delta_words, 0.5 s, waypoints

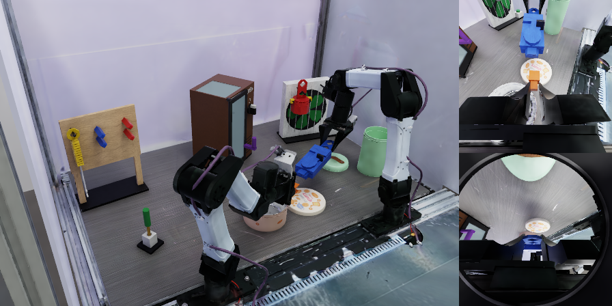R 347 718 1219, -17 97 -16, 80 3 -60, 38. L 185 737 993, 58 20 79, 81 -2 -59, 15. Camera 853, 0 52 85, 100 0 0

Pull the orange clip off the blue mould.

R left 9 down 3 near 21 ccw 1 tipright 1 close 38 L left 14 up 7 near 18 tipaway 0 close 15
